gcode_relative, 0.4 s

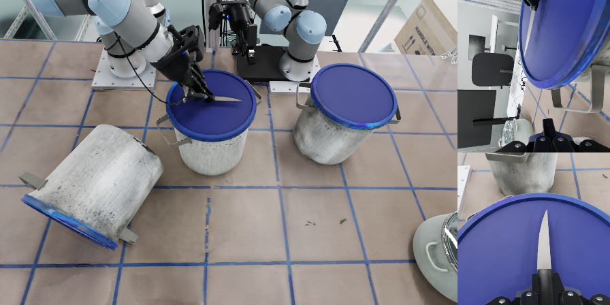R 396 -11 278, 0 58 -82, 100 0 -1, 17. L 255 116 280, 89 23 -38, -34 -21 -92, 1. Camera 867 4 795, -49 6 -87, 2 100 6

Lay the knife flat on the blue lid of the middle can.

T1 G91 G1 X-0.7 Y0.3 Z-4.7 A0.0 B0.0 C0.0 S3.8
T2 G91 G1 X0.0 Y0.0 Z0.0 A0.0 B0.0 C0.0 S0.0
